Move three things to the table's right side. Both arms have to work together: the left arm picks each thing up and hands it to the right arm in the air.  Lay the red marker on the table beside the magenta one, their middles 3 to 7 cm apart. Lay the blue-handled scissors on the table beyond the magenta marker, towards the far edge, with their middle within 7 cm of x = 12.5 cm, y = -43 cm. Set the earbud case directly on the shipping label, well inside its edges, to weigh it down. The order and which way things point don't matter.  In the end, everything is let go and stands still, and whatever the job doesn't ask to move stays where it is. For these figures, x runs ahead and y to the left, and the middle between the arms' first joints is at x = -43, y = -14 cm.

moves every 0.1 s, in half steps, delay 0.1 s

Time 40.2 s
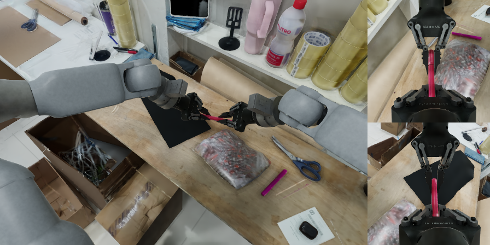C556 R528663363448574542524466591013e621588262 L523663364568573511477535409014e400578309

L499502498500500500518
L499500498500500500505
hold
hold
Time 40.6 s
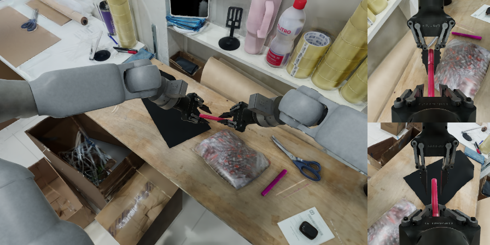C556 R528663363448574542524466591013e621588262 L523663364568573511477535409033e400578309

hold
L493492498
L489486497
R507500496 L470474499497496499524
R518500492 L453470499493492498524
R544506479498494501490 L430468506488482496539
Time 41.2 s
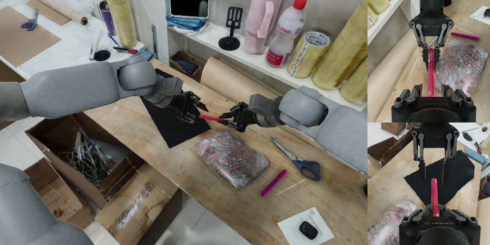C556 R529663363448575542524466591013e622589261 L518660364567573511478533408047e395578306

R562510465494488502490 L412472508484476495527
R584518447490480501490 L397480513479470494539
R594520433488474502490 L394486516479464492526
R599526425485470501490 L404488515480466490516
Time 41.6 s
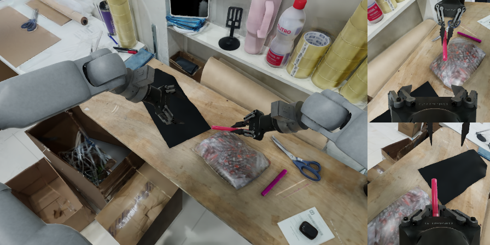C556 R541666352442576529511471595013e626590254 L498655366567572514498521402092e383584296

R600528421484466501490 L417490511482472489500
R598530421483464499490 L442492509487480494500
R600534421482466497490 L463492510492488496500
R598532419482466497490 L485494505
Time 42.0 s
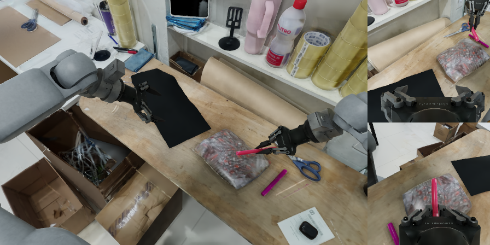C556 R560671333438578503483483597013e630593248 L483654368568571518517509402101e373594287

R597532417482466496490e499498503 L493498504
R589538424484468495490e494490508 Le503482495
R583542433487470494490 Le504478494
R561552450492480494490
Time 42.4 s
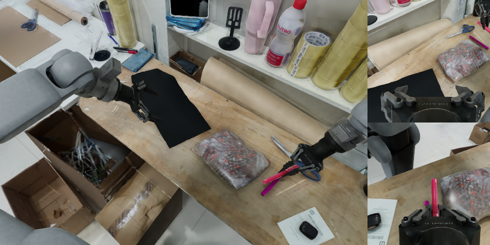C556 R578678316443579477458496591013e630594248 L482653368569570518518508402101e372594286

R549560463494488496490
R527562474496494499490
R516562484 Le504476494
R508544493e496504512 Le506472494
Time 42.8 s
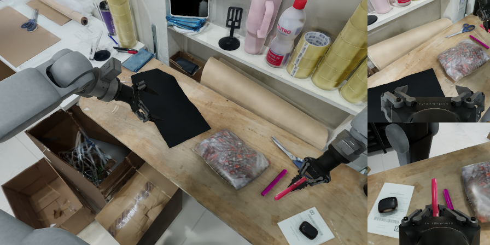C556 R586690309447579470450500587013e630594250 L482653368569570518518508402101e373593286

R507530496e495496510
R506514500
R503504501
hold
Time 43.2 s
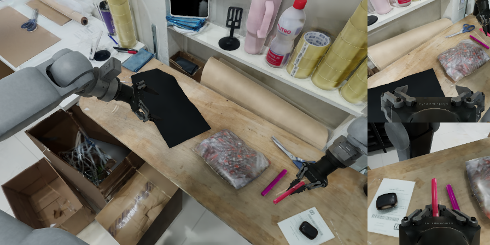C556 R587695308446579469451500587013e629595252 L482653369568570519518508402101e373590285

hold
hold
hold
hold
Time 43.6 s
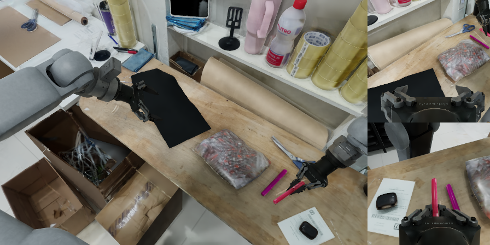C556 R587695308446579469451500587013e629595252 L482653369568570519518508402101e373590285

hold
R501508497
R501512496
R498510494
R498510494
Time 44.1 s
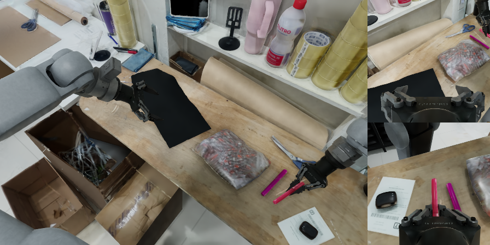C556 R588696308447579470451500587013e629595252 L482653369568570519518508402101e374589285

R497514492
R497512492
R497510492
R497512492
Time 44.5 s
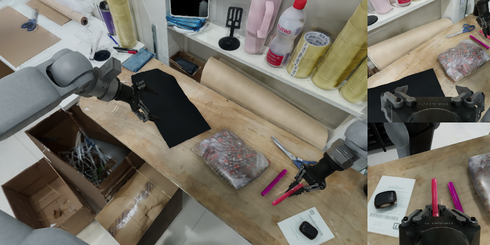C556 R587698307447579470451500587013e629596252 L482653369568570519518508402101e374589285

R497510492
R498510494
R499510498
R499514498
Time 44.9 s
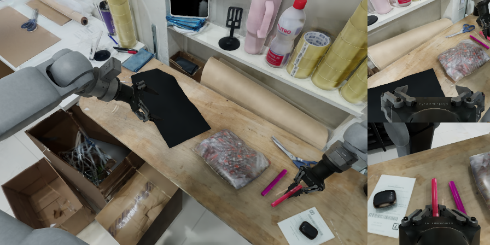C556 R587700307447579470451500587013e629597252 L482653369568570519518508402101e374589285

R500514500
R499514498
R500500500
R500500500
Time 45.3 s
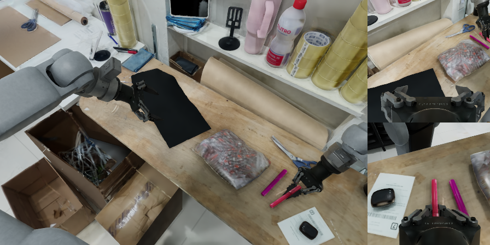C556 R587702307446579470451500587014e629598253 L482653369568570519518508402101e374589285

hold
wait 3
R500500500500500500518
R500498500500500500518
R500498500500500500515
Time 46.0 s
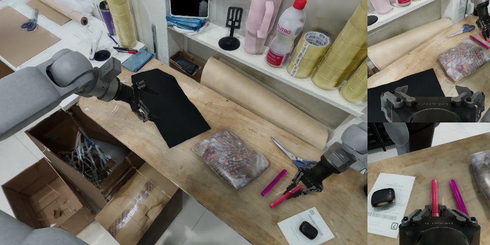C556 R587702307446579469450500587020e629598253 L482653369568570519518508402101e374589285

R500498500500500500505
R500494500
R500488500
R500474500502500499530
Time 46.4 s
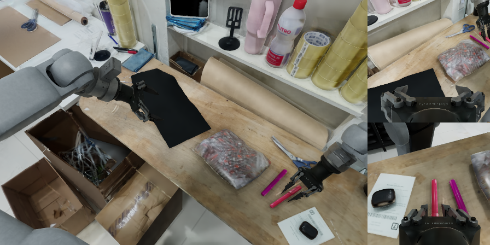C556 R587702307447579469451500587030e629597253 L482653369568570519518508402101e374589285

R498464501502500499530
R498458501501500502521
R498456501501500502506
R501466502
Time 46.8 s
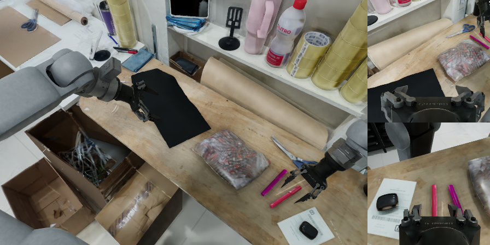C556 R587695306446579469451500587059e629595251 L482653369568570519518508402101e374589285

R499476503
R497488499
R497494499e496490501
Re497490503
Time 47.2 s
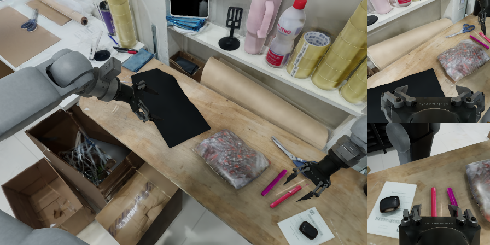C556 R587691307446579470451500587059e630593249 L482653369568570519518508402101e374589285

hold
hold
hold
hold
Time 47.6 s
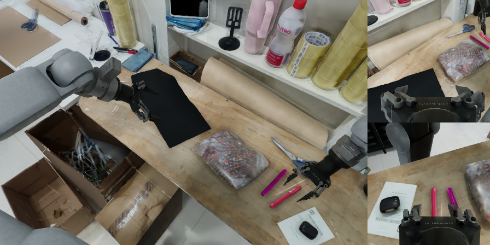C556 R587691307446579470451500587059e629592250 L482653369568570519518508402101e374589285

hold
hold
hold
hold
